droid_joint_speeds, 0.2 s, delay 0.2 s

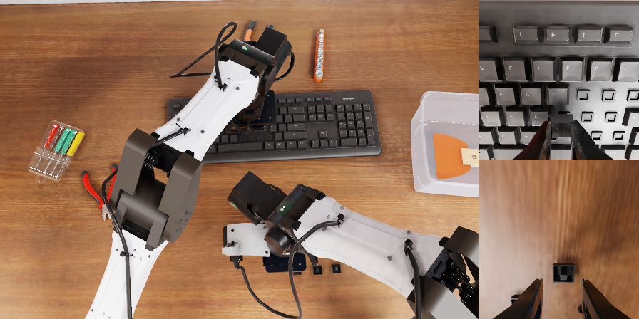R joints 48 96 52 -45 1 -44, 186 -47 34, 2 1 -100, 100 2 2, 27. L joints -32 141 124 -68 -3 -32, 431 2 40, 7 0 -100, 3 -100 0, 15. Camera 27 35 897, 36 -2 -93, -3 -100 1

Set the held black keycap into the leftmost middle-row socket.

[0.00, 0.00, 0.00, 0.00, 0.00, 0.00, 0.72, 0.00, 0.00, -0.05, 0.05, 0.00, 0.00, 0.88]
